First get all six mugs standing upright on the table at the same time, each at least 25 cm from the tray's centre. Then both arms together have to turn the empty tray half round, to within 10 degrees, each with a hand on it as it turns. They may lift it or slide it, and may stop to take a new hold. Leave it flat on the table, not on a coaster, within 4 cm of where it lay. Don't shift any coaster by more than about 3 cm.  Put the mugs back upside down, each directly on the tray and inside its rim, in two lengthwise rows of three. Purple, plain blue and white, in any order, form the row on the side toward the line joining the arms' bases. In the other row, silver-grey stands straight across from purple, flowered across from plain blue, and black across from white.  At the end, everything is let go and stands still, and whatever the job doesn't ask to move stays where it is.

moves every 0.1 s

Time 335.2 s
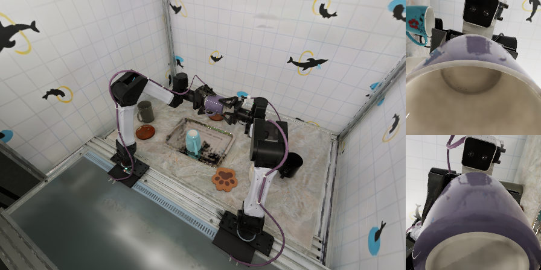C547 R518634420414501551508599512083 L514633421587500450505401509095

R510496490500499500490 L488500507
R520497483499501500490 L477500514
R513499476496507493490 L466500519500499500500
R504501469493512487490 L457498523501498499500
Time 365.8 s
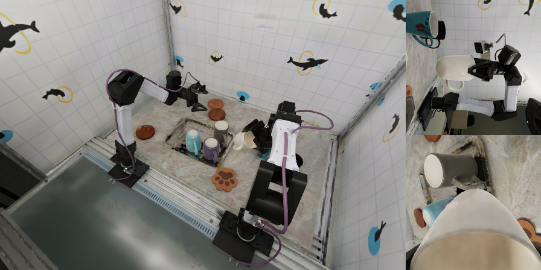C547 R546643379461575553553565446081 L505633426587500450501400501096

R476453562542497532490
R475450562542493532490
R473450563541487532490
R471455562540483531490
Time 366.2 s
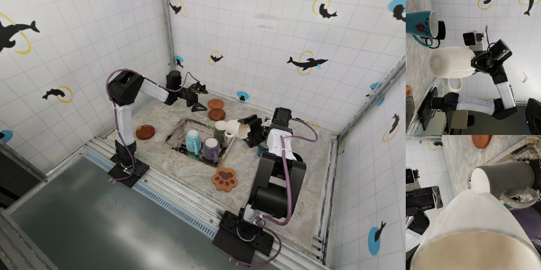C547 R540644394443546568525589461081 L505633426587500450501400501096

R468456559537477529490
R467455556536472527490
R469455549534470522490
R470457541531468518490
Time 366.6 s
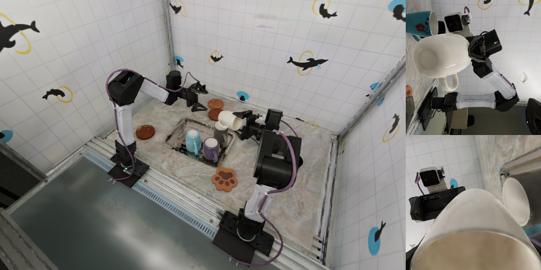C547 R533646409426520564503596473081 L505633426587500450501400501096

R476454527528473511490
R483447514528479504490
R490445502527486498490
R494449496525491495490
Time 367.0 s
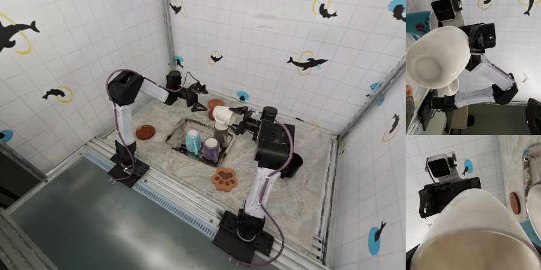C547 R529644415416506554494598480081 L505633426587500450501400501096

R497457497521494495490
R498462499519496495490
R499464500518496495490
R499468500517497495490
